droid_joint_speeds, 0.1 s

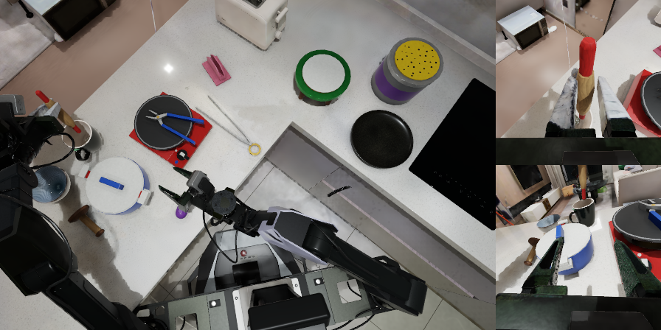R joints 56 150 -87 -67 -5 10, 381 203 160, 63 78 -3, 74 -61 -30, 59. L joints 21 129 -110 1 -29 9, 601 460 243, 88 -18 -44, -18 -98 5, 24. Camera 206 25 933, 23 -4 -97, -17 -98 0

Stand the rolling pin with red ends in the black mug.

[0.00, 0.00, 0.00, 0.00, 0.00, 0.00, 0.41, 0.02, 0.07, -0.09, -0.01, -0.02, 0.04, 1.00]
